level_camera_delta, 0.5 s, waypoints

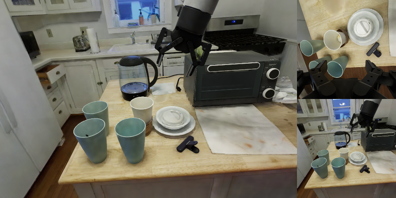R 65 145 443, -35 94 3, 92 35 -20, 81. Camera 409, -3 48 88, 100 6 0

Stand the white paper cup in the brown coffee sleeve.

R504490497501500501504
